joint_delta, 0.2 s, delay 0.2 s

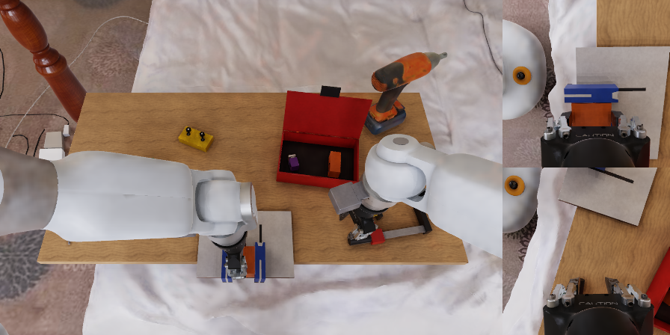R joints 58 46 -102 101 30 -22 -58, 462 -198 190, 4 5 -100, 93 35 6, 43. L joints -70 -78 115 -110 84 -33 -22, 376 29 179, -1 -12 -99, 100 6 -2, 60. Camera 147 -7 987, 50 3 -87, 6 -100 -1

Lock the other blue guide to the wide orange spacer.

R510389475474511564478499 L522488500514500501506488
